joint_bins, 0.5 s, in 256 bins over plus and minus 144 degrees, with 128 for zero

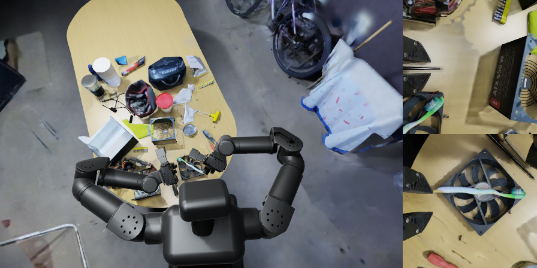R joints -80 -35 95 -121 -134 60 -61, 264 -36 104, 5 13 -99, 88 -48 -2, 29. L joints -83 58 -133 -145 119 -32 77, 285 187 65, 34 11 -93, 32 -95 1, 18. Camera 71 -3 1251, 32 0 -95, -3 -100 -1

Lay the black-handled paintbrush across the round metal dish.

128 120 124 126 129 134 131 70 128 126 126 133 130 128 123 41
